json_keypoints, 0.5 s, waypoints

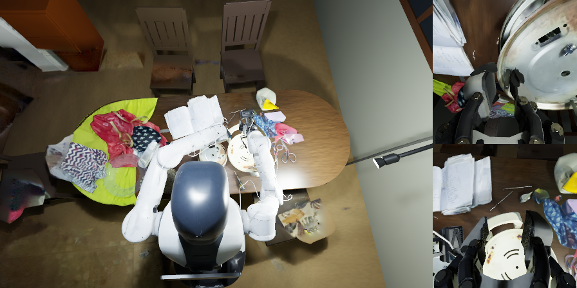R 546 -240 290, 81 16 -57, 18 -98 -2, 48. L 462 -25 145, 10 22 -97, -95 -28 -16, 16. Camera 66 -49 1324, 31 -2 -95, -2 -100 1
{"right": {"points": [448.8, -259.3, 358.3, 539.5, -206.5, 290.9, 551.9, -273.4, 289.5]}, "left": {"points": [450.0, -51.6, 261.0, 445.0, -29.8, 141.8, 479.1, -19.9, 147.6]}}

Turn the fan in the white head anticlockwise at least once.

{"right": {"points": [412.7, -232.1, 314.1, 503.5, -185.6, 250.1, 510.0, -204.5, 248.9]}, "left": {"points": [455.8, -5.5, 283.7, 458.9, 18.5, 165.7, 477.8, 24.1, 169.0]}}
